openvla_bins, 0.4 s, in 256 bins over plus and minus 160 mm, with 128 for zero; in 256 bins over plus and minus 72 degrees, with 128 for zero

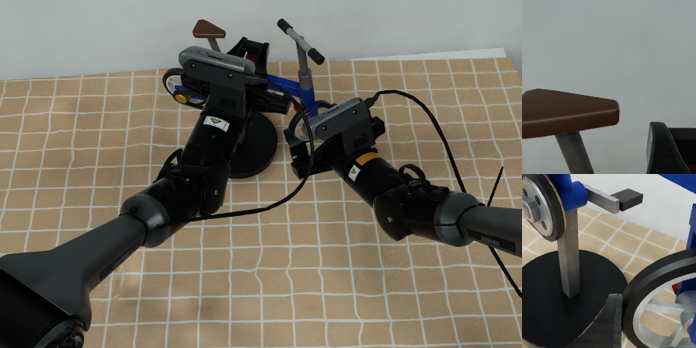R 80 -75 780, -43 -52 74, 87 -47 16, 79. L -11 -167 699, 31 -83 46, 95 27 -15, 25. Camera 776, 0 -48 -88

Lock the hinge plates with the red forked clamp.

128 128 128 128 128 128 99 128 129 129 124 127 129 0
